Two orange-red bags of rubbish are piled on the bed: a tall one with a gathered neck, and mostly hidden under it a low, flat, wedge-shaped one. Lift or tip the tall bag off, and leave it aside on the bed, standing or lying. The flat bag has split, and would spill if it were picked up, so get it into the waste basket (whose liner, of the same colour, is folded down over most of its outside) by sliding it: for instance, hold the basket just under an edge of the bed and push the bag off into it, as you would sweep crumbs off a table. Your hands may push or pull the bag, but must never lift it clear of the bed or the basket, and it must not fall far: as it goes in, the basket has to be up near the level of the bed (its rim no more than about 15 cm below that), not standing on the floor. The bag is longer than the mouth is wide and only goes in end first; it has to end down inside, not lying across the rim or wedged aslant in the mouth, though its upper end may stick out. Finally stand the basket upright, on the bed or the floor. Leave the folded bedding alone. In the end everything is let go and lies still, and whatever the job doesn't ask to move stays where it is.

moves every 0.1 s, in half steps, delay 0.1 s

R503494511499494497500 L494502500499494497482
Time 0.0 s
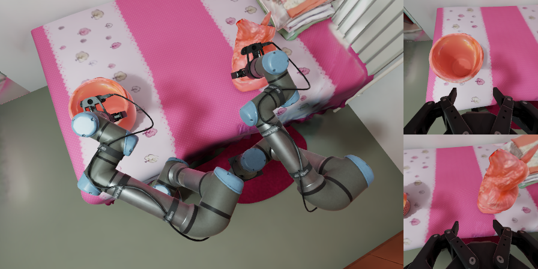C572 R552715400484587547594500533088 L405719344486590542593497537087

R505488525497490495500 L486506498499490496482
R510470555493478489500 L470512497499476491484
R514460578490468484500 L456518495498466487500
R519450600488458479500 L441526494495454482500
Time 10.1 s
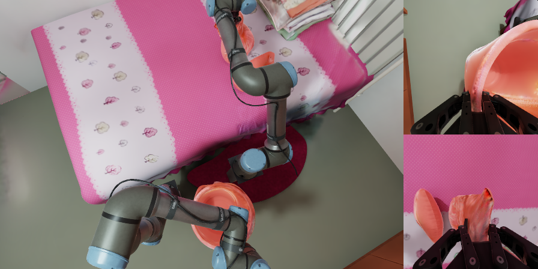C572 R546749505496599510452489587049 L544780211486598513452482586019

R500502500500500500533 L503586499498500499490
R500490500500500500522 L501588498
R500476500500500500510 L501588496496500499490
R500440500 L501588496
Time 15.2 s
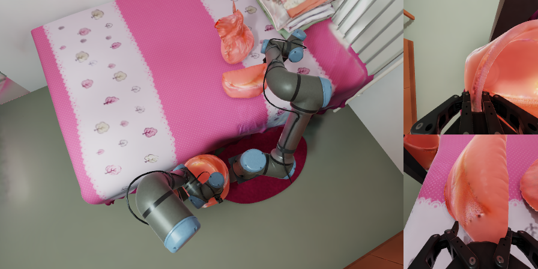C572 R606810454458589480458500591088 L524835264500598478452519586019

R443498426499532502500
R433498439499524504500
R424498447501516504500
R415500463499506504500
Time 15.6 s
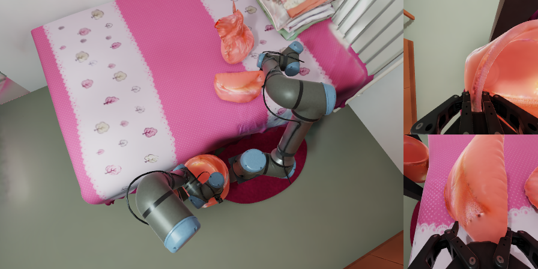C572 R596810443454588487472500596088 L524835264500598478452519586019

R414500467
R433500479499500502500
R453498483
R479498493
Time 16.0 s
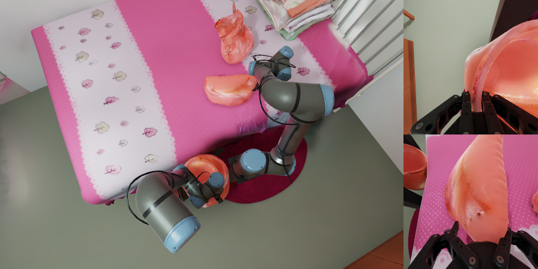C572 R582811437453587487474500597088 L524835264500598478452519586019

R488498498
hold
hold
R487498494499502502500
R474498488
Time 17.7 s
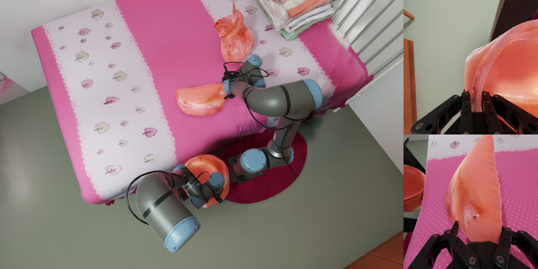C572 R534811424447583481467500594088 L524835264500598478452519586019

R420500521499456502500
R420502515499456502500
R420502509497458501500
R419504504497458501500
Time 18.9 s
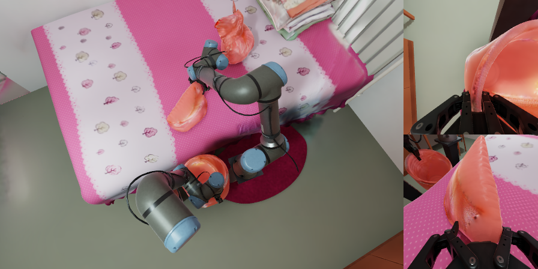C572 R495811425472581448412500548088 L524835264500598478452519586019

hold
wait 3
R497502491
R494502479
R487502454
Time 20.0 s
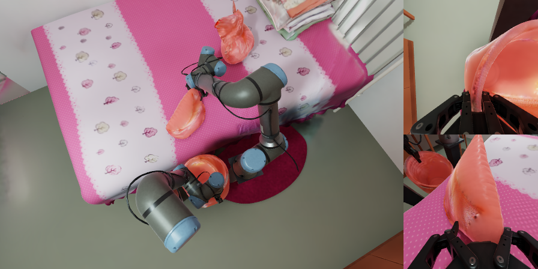C572 R491812413472581448412500547088 L524835264500598478452519586019

R458500452500478500500
R463500472500478500500
R474502482500484500500
R490502493500492500500
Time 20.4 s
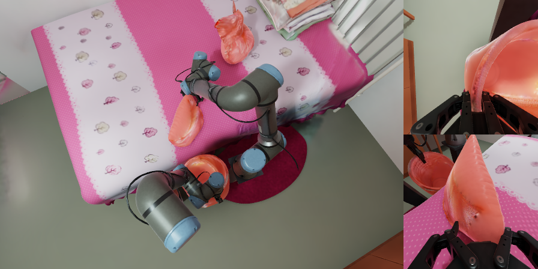C572 R485812404478580445407500537088 L524835264500598478452519586019

R495500496
hold
hold
R500500485
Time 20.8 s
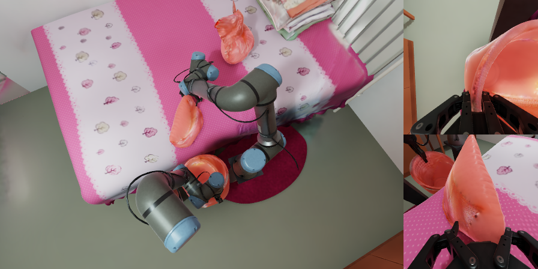C572 R484812404479580444406500535088 L524835264500598478452519586019

R502500473
R493500456500492500500
R482498449500486500500
R473498452500476500500
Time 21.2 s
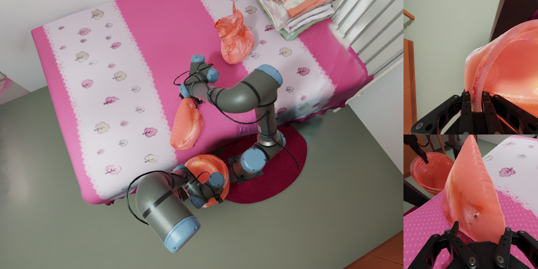C572 R484813398481580444405500533088 L524835264500598478452519586019

R471498460500474500500
R475498459500474500500
R482500449500478500500
R500500439500486500500
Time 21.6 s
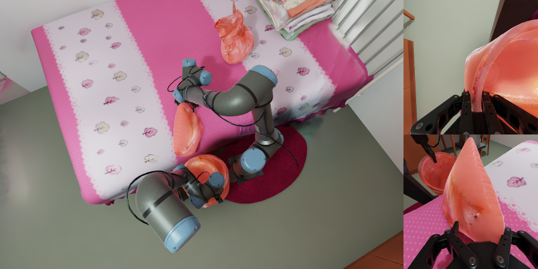C572 R479812390490580441402500518088 L524835264500598478452519586019

R510498434
R515498444
R510498455
R505498476
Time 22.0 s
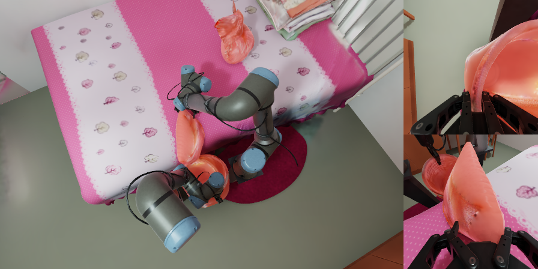C572 R480813379492580441401500513088 L524835264500598478452519586019

R501498490
hold
hold
hold
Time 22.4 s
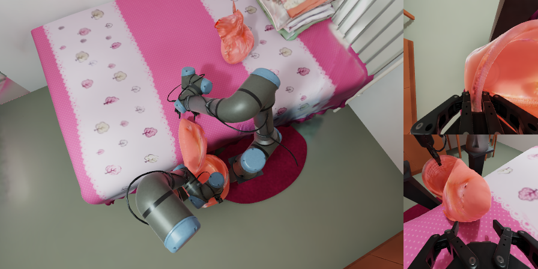C572 R481812377492580441401500513088 L524835264500598478452519586019

hold
hold
hold
hold
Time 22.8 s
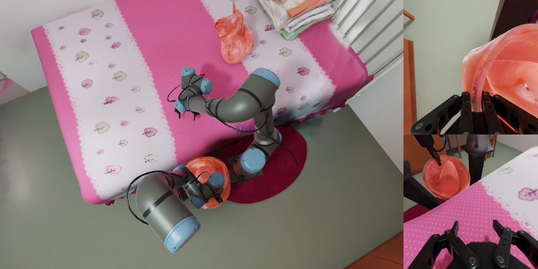C572 R481812377492580441401500513088 L524835264500598478452519586020

hold
hold
hold
hold
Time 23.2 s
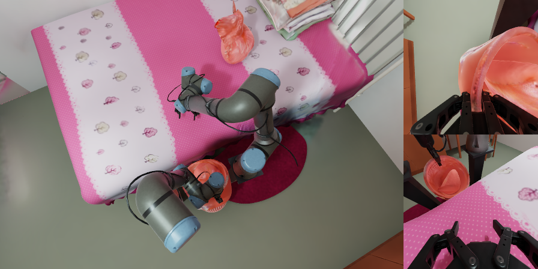C572 R481812377492580441401500513088 L524835264500598478452519586020

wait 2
R499488504 L503506490504500501490
R497474510 L505514483506500502490
R493450517 L514532456513500506490
R493436523 L519546439518500510490
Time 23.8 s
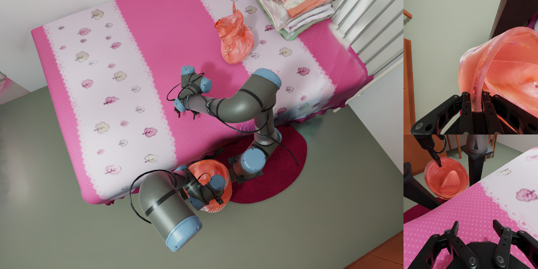C572 R480809378492580441401500513088 L525836262499598481452516586020

R492428527 L529564413526500512490
R491428529 L534574404529500513490
R493442523 L536580392533500514490
R495456517 L535580394533502516490
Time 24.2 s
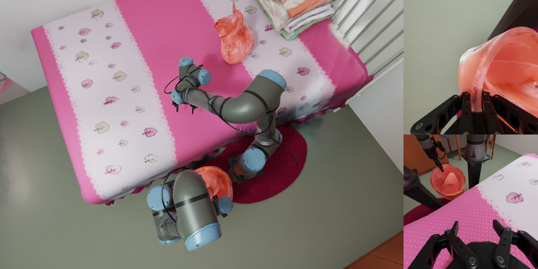C572 R478796383492580441401500513088 L530848246492600497452498588020

R500480508 L533582395531502516490
R501492504 L529586398527500513490
L522592402524500510490
L517596405520500508490
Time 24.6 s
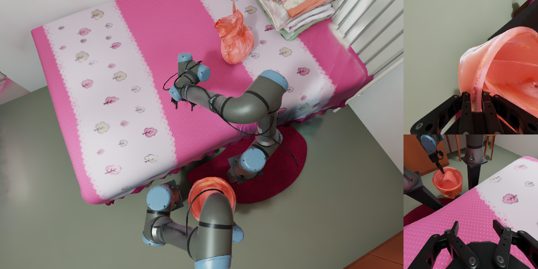C572 R478792384492580441401500513088 L536864227483597517453477585019

L511602409516500509490
L510604415515500507490
L504596439511500505490
L502586459508500502490
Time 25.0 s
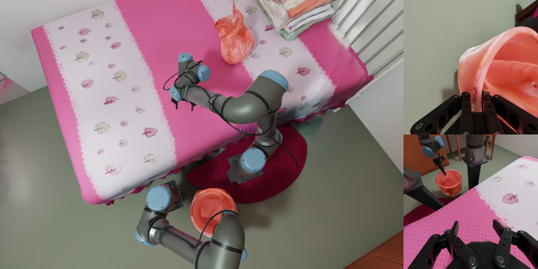C572 R478792384492580441401500513088 L539882211478594527455466583020

L499568483
L500556494
L499540502
L499534502
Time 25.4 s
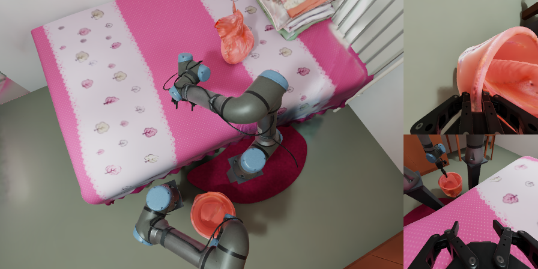C572 R478792384492580441401500513088 L539894207478593529455464582020

L499520502
L497510501
hold
hold
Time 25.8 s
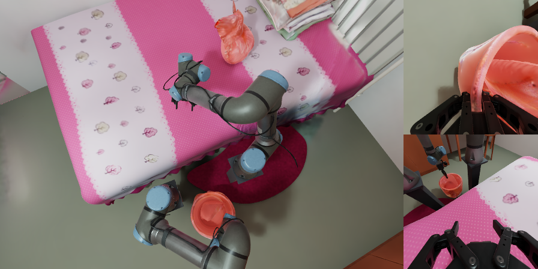C572 R478792384492580441401500513088 L539898207478593529455464582020

L500502500500500500540
L500502500500500500540
L500502500500500500540
L500502500500500500530
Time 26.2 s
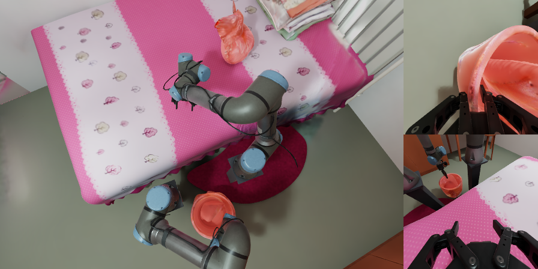C572 R478792384492580441401500513088 L539898207478593529455464582036

L500502500500500500517
hold
L502488501
L503474499
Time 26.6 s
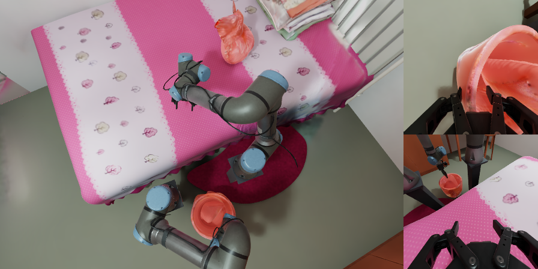C572 R478792384492580441401500513088 L539898207478593529455464582060

L503444497
L504424495
L504396493
L506382494
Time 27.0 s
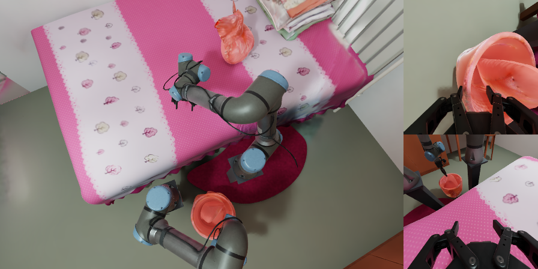C572 R478792384492580441401500513088 L539888207478593529455464582060

L506384494
L504400495
L501432496
L501454496
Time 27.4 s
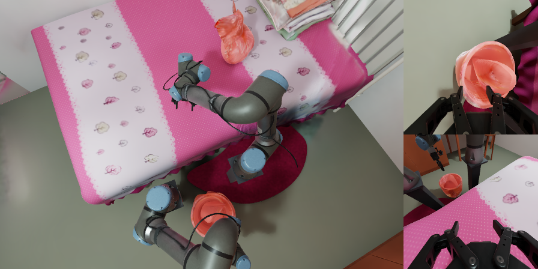C572 R478792384492580441401500513088 L540869206478593529455464582060

L501480498
L501490498
hold
hold
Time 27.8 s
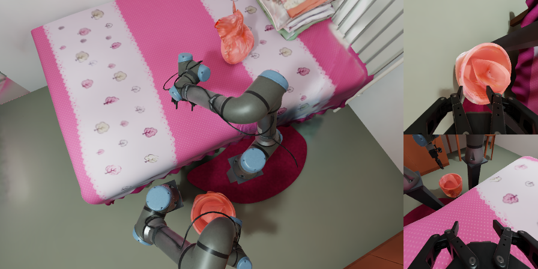C572 R478792384492580441401500513088 L540865205478593529455464582060

hold
hold
hold
hold
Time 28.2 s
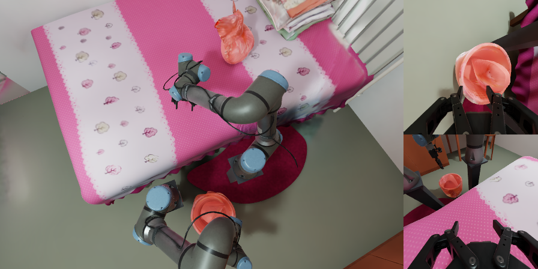C572 R478792384492580441401500513088 L540864205478593529455464582060

hold
hold
hold
hold
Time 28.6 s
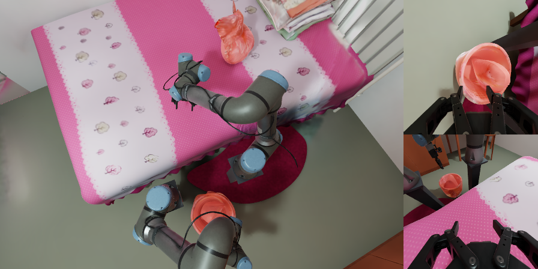C572 R478792384492580441401500513088 L540864205478593529455464582060

hold
hold
hold
hold
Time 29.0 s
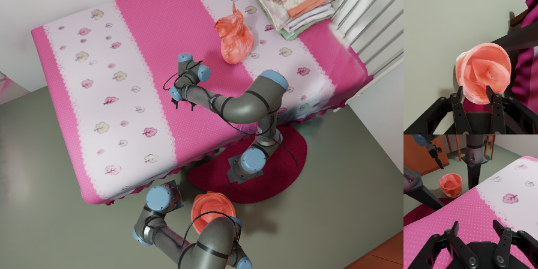C572 R478792384492580441401500513088 L540864205478593529455464582060

done
